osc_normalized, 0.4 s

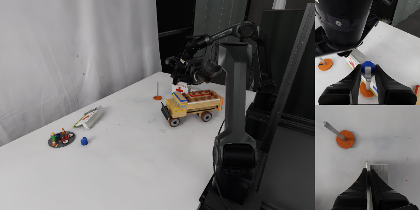R 446 -190 100, 38 1 -93, -3 -100 -2, 5. L 348 -177 133, 61 -62 -49, -72 -70 0, 23. Camera -47 715 497, 50 -73 -47, -83 -56 0

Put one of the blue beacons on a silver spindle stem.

[0.000, 0.000, 0.000, 0.000, 0.000, 0.000, 1.00, 0.008, 0.016, -0.013, 0.050, 0.040, -0.012, 1.00]
